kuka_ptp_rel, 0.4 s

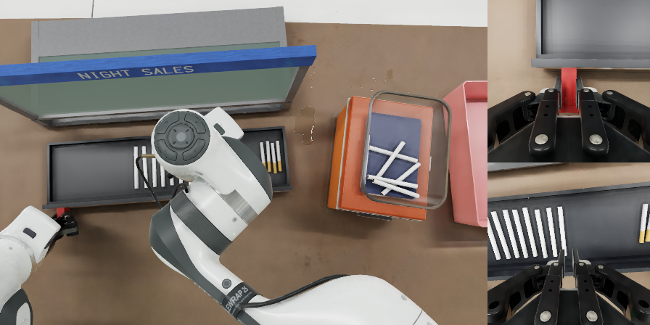R joints 37 38 6 -73 -5 114 46, 556 93 99, 4 3 -100, -1 -100 -3, 14. L joints 0 -14 -6 -163 2 169 -10, 449 401 44, 34 3 -94, 9 -100 0, 18. Camera 446 18 877, 15 -2 -99, 0 -100 2

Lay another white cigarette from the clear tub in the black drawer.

R: PTP_REL {A1 -2.96, A2 -11.62, A3 -1.85, A4 -8.75, A5 1.57, A6 -1.23, A7 0.55}
R: GRIP(13.9)
L: GRIP(0.0)
